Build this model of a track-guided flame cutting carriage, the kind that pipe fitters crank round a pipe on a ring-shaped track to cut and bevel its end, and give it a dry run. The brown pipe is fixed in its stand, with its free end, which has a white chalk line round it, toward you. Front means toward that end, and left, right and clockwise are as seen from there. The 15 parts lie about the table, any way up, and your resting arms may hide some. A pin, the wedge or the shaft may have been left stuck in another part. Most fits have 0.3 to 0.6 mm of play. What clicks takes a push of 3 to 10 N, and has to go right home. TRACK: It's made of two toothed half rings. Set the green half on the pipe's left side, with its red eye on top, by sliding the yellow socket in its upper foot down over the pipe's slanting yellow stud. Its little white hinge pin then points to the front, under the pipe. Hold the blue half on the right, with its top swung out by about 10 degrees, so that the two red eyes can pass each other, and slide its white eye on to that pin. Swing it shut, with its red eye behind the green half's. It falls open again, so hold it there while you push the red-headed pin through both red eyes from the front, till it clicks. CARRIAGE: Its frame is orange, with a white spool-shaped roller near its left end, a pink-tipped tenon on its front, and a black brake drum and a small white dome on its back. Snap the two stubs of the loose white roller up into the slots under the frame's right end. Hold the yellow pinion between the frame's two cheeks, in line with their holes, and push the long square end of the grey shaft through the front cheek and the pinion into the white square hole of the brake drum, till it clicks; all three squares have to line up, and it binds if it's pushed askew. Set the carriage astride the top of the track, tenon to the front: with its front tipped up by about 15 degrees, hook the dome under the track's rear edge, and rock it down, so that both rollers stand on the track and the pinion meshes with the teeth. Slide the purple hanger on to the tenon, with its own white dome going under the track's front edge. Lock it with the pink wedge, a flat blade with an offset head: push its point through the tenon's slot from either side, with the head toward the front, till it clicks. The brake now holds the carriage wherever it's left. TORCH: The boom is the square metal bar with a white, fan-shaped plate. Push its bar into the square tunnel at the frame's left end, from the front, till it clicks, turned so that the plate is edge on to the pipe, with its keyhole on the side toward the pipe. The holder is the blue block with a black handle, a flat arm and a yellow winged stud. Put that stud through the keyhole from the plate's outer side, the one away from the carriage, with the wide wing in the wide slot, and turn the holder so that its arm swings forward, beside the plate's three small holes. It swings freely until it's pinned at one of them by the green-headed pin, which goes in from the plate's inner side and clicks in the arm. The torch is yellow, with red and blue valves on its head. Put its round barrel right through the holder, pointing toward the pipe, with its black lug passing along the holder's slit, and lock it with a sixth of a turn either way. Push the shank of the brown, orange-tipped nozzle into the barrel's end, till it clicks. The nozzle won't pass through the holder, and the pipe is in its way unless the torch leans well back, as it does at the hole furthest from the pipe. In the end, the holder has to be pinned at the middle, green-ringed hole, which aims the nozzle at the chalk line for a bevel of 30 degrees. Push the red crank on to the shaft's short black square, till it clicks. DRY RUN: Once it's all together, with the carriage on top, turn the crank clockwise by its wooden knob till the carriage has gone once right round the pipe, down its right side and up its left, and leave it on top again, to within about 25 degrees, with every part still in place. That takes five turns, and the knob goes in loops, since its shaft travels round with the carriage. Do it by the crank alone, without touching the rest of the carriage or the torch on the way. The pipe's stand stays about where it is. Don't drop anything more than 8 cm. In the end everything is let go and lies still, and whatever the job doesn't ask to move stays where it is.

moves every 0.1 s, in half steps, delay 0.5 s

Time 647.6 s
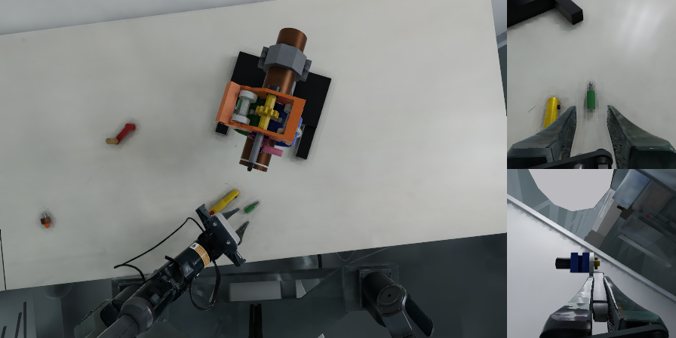C588 R648547235578487561540585466012 L490668224557569543560501420038

R441504534520470537490
R432516548514466537490
R448516541508474525490
R448522544503474523490
R443528548500472520490
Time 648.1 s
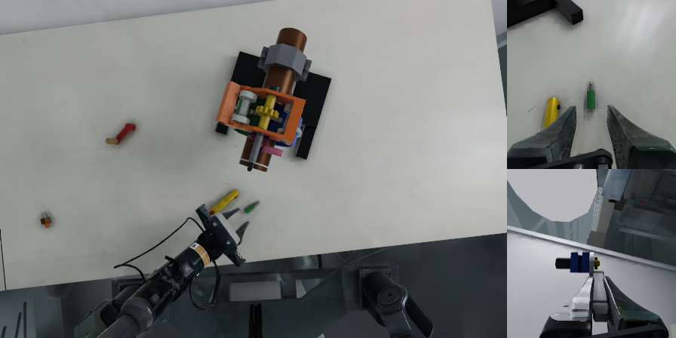C588 R644539230579492561518598489012 L490668224557569543560501420038

R442530549500472520490
R438534551497470520490
R436544552494470520490
R432550554491470520490
R432556551489470517490
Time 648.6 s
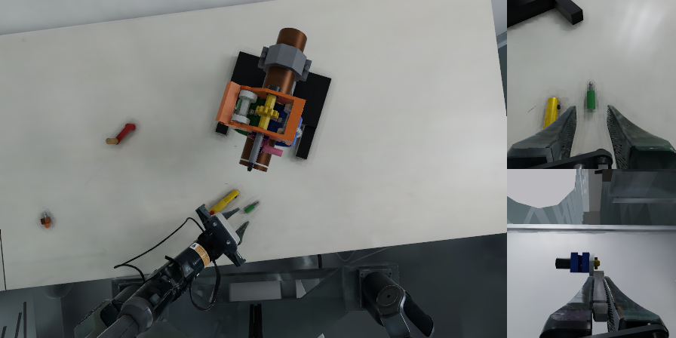C588 R632541237567502574500600497012 L490668224557569543560501420038

R431560547487470516490
R431562547484470513490
R448548535487478510490
R446548531489478508490
R439554532486478508490
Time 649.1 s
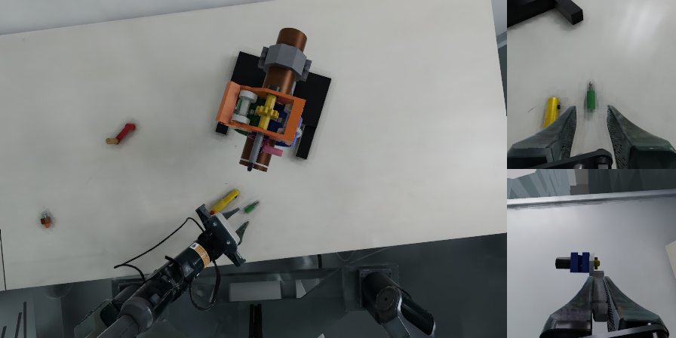C588 R619547246550511586489599494012 L490668224557569543560501420038

R431564535483474508490
R446552525487480507490
R446554523486480506490
R438558523484478504490
R426564523482474504490
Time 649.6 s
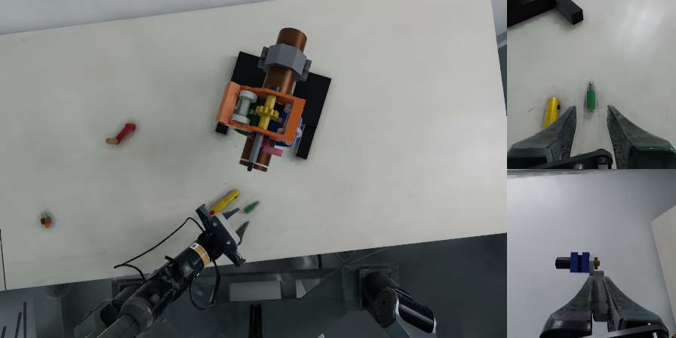C588 R608554252536519591486598485012 L490668224557569543560501420038

R443552517484480504490
R445554513483480503490
R438560511482478501490
R428570513480474500490
R443558511484480501490
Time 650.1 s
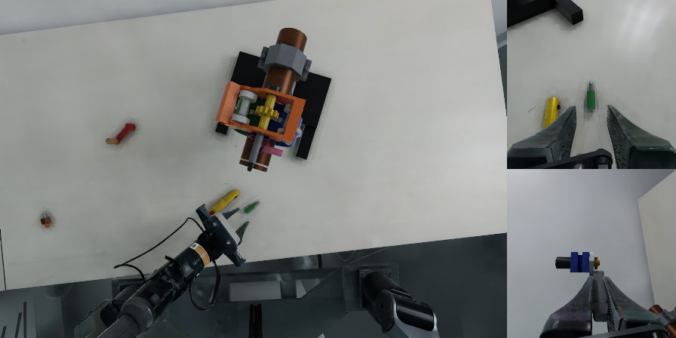C588 R596563257521528594485596475012 L490668224557569543560501420038

R443558506483480500490
R435562503482478499490
R426572500480474497490
R445562501482482499490
R445562496483482497490
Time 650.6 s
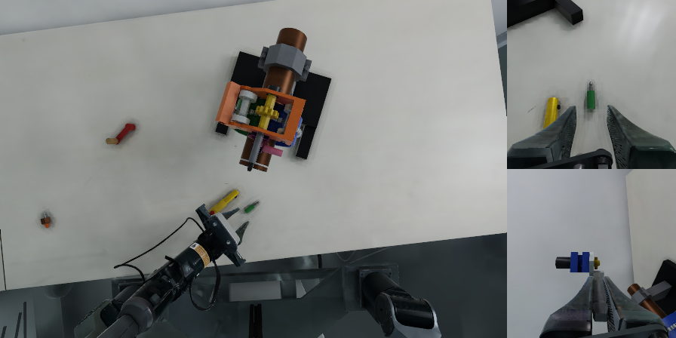C588 R582573259505538592490592463012 L490668224557569543560501420038

R439564493482478496490
R429574489479474493490
R445560490483480494490
R446562486482480493490
R442568482482478493490
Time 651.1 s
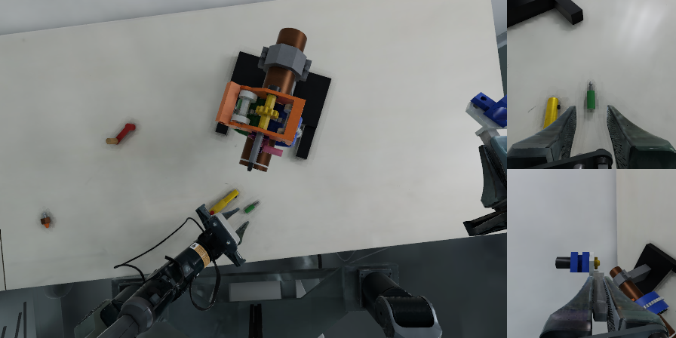C588 R570581258492546589497589454012 L490668224557569543560501420038

R436572479480476491490
R451564482482480493490
R459556482484484493490
R463552480486484491490
R465550482487486493490
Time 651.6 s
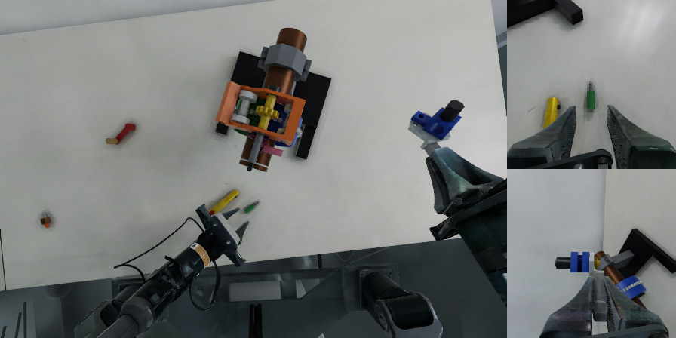C588 R559590255482554582508584447012 L490668224557569543560501420038

R472546483487488493490
R476540487489490494490
R480536489490492496490
R482536490490492496490
R482536490490492496490
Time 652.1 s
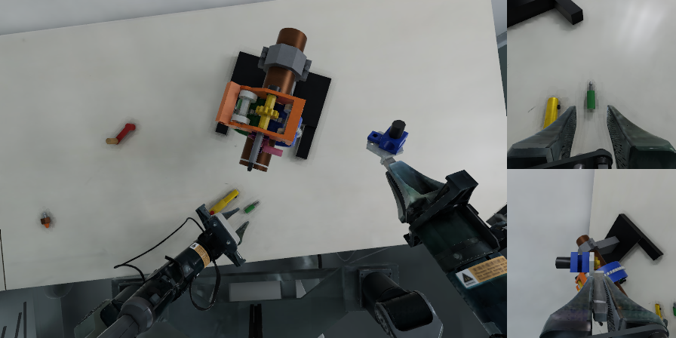C588 R550598251474560575519580443012 L490668224557569543560501420038

R482534490490492496490
R482534490490492496490
R486532491492494494490
R490528493492496494490
R493526496493498496490
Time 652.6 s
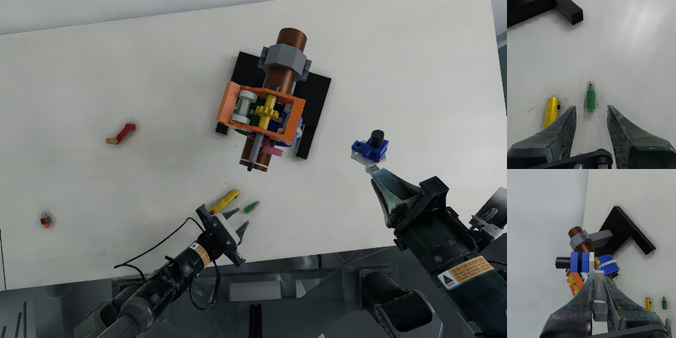C588 R546602249471563572524578442012 L490668224557569543560501420038

R496524499492498497490
R496522499493498499490
R494524497493498499490
R497518497
R499512499
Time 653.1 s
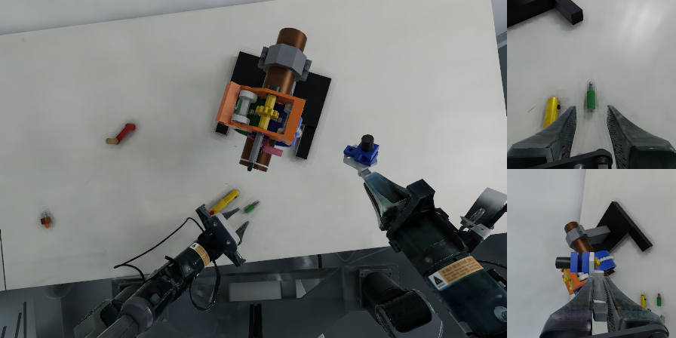C588 R544603248470565570527576441012 L490668224557569543560501420038

R497504500
hold
hold
hold
hold
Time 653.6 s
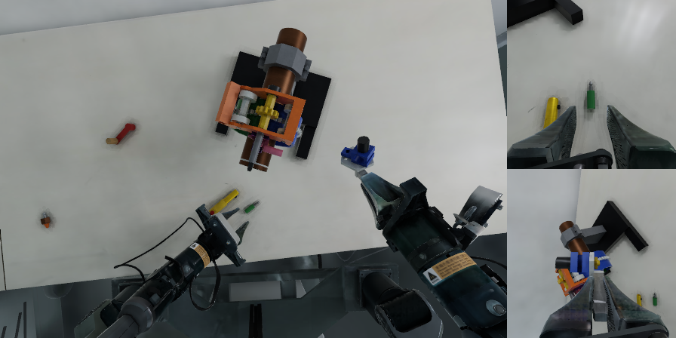C588 R544606247470567568528574439012 L490668224557569543560501420038

L504514504
L510524507501502499500
L511520508
L516512513
L518506516
L518502516
L518500518
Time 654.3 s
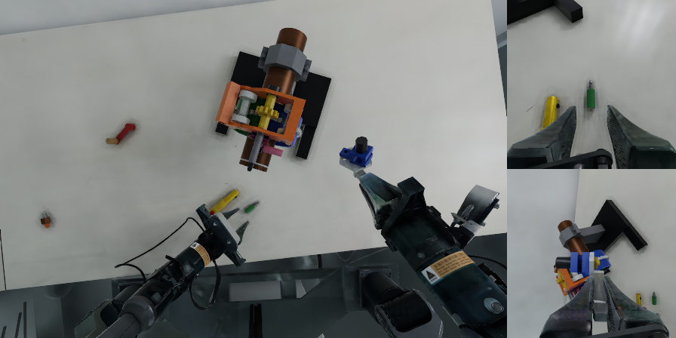C588 R544606247470567568528574439012 L490670223557570543559501420038

L518500518
L520502517
L517498514
L514496514
L514496514
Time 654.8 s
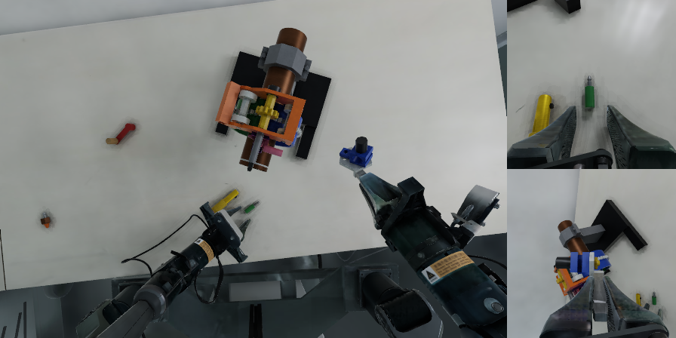C588 R544606247470567568528574439012 L491674224557571542559501419038

L514496514
L514496514
L513494513
L511492511
L510492510
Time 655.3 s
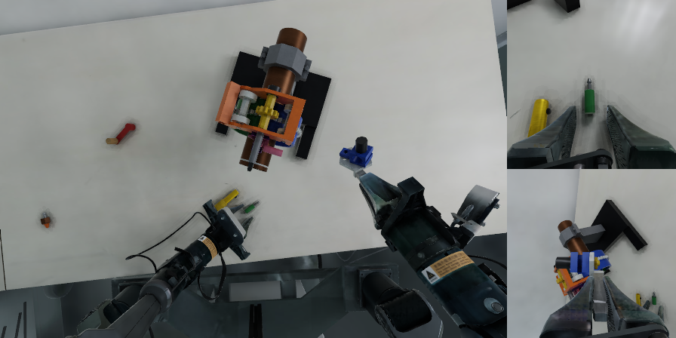C588 R544606247470567568528574439012 L493676225557571542559501419038

L510492510
L510492510503500497462
L508494508503500497462
L506496506501500499478
L501498504500500500490
